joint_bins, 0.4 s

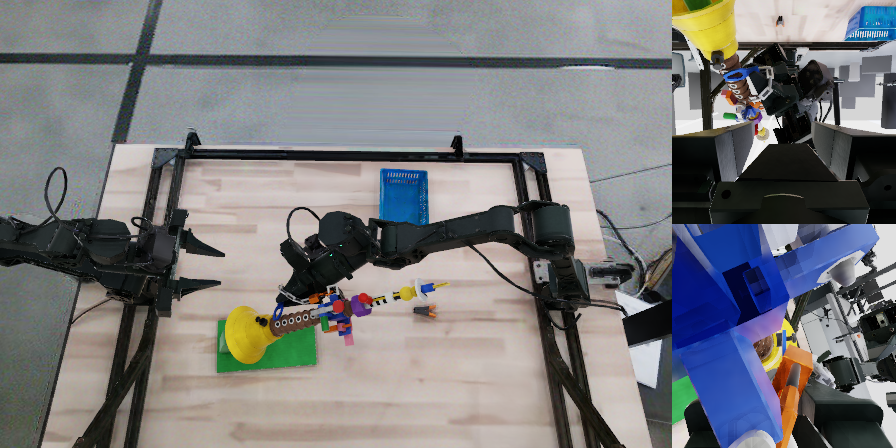R joints -3 120 82 13 -30 109, -58 125 178, -46 81 -35, 31 52 80, 10. L joints -11 13 26 -30 -10 -3, -15 243 234, -1 -96 -28, 100 -1 0, 49. Camera -296 25 1045, 42 0 -91, 1 -100 0

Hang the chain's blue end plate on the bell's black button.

121 129 131 125 109 123 0 80 131 126 116 83 105 161
